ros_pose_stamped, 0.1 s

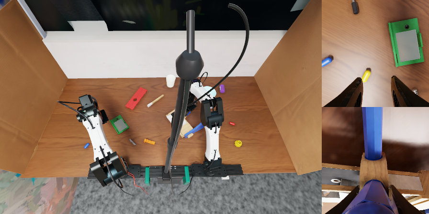R 356 -134 80, -27 18 -95, -70 -71 6, 26. L 240 371 214, 36 18 -91, 46 -89 0, 27. Camera -184 42 995, 55 -2 -84, -2 -100 1
right_pose: {position: {x: 0.3559, y: -0.1339, z: 0.0796}, orientation: {x: -0.912, y: 0.377, z: 0.160, w: 0.033}}
right_gripper: {position: 0.0263}
left_pose: {position: {x: 0.2398, y: 0.3707, z: 0.2143}, orientation: {x: -0.950, y: -0.231, z: -0.203, w: 0.048}}
left_gripper: {position: 0.0266}

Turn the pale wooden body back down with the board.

right_pose: {position: {x: 0.3541, y: -0.1368, z: 0.0683}, orientation: {x: -0.909, y: 0.381, z: 0.163, w: 0.031}}
right_gripper: {position: 0.0120}
left_pose: {position: {x: 0.2400, y: 0.3708, z: 0.2145}, orientation: {x: -0.950, y: -0.231, z: -0.203, w: 0.048}}
left_gripper: {position: 0.0273}
